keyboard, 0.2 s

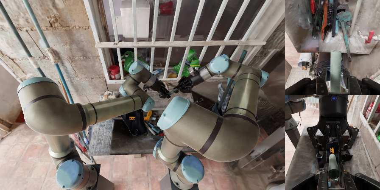R 227 608 555, -71 71 -3, -4 0 100, 22. L 179 648 552, 70 71 2, -3 0 100, 37. Camera 1223, 1 77 64, 100 -1 0

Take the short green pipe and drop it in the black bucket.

R> d9 r9 x21 L> a15 r11 s3 j1
